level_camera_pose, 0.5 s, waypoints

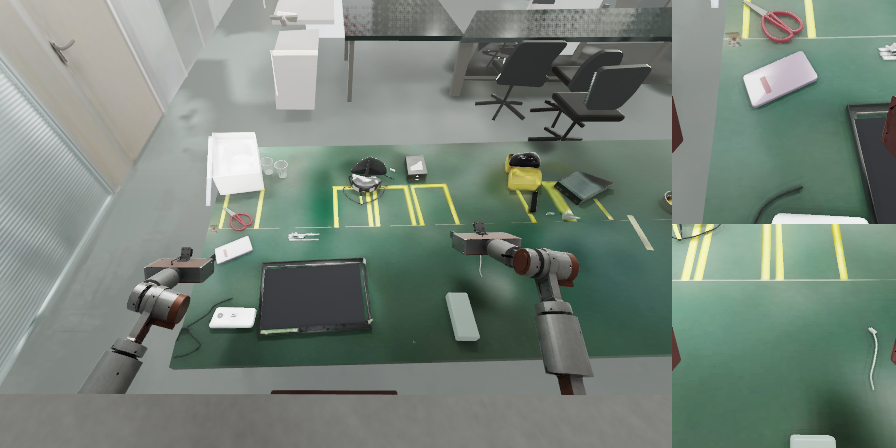R 427 755 552, 1 67 74, 100 -3 1, 84. L -436 803 491, -3 66 75, 100 3 2, 84. Base. Camera 1115, 0 79 62, 100 -1 0
R607689388501567574600497501084 L391701373497566575600503502084 B500500500

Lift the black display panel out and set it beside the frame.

B525496500
